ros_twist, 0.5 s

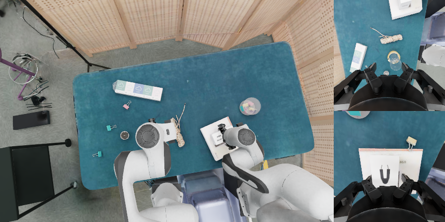R 319 -92 58, -1 0 -100, -94 -35 1, 85. L 355 279 280, 2 -2 -100, -99 -14 -2, 80. Camera 351 231 1181, 12 -1 -99, -6 -100 0

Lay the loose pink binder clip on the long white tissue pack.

right_twist: {linear: {x: 0.001, y: -0.048, z: 0.171}, angular: {x: 0.00, y: 0.01, z: 0.00}}
right_gripper: {position: 0.085}
left_twist: {linear: {x: 0.153, y: 0.154, z: -0.152}, angular: {x: 0.01, y: -0.01, z: 0.57}}
left_gripper: {position: 0.066}
